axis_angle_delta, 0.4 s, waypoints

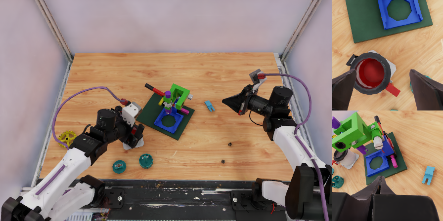R 322 -184 215, 60 78 -17, 68 -61 -40, 0. L 238 167 140, 63 -51 -58, -65 -76 -5, 80. Camera -172 22 954, 52 2 -86, 1 -100 -2

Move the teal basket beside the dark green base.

right position: 0.0 0.0 0.0; rotation: -0.03 0.99 -0.11 0.1
left position: -7.3 -4.0 -1.3; rotation: 0.47 0.36 -0.80 36.2; gripper: 8.1
